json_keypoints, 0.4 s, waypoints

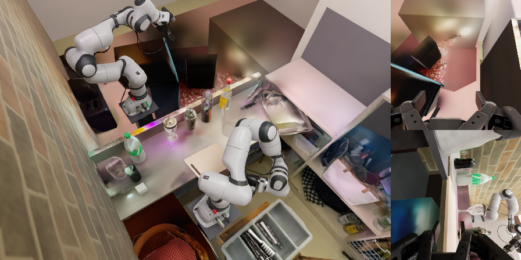R 184 -374 21, -57 82 -5, 5 9 99, 40. L 349 531 417, 50 3 -87, 1 -100 -2, 90. Camera -283 -635 1368, 30 42 -86, 81 -58 0
{"right": {"points": [252.0, -472.5, 27.2, 182.7, -376.5, -8.7, 185.5, -371.0, 51.1]}, "left": {"points": [288.8, 528.0, 520.4, 349.4, 476.3, 415.3, 348.3, 585.8, 417.9]}}

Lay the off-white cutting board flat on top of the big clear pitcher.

{"right": {"points": [272.1, -464.7, 6.6, 209.6, -362.6, -25.0, 209.2, -362.1, 35.4]}}
